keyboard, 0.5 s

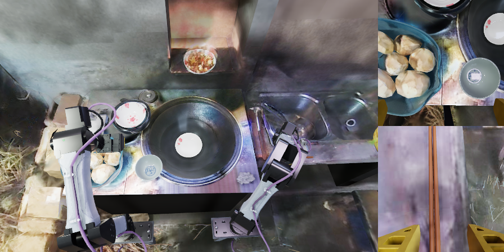R 512 983 418, 56 83 -4, 0 -5 -100, 38. L -303 692 347, 0 90 43, 100 -2 4, 93. Camera 1157, 0 85 52, 100 -1 0

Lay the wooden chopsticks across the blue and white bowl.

R> f23 w1 x1
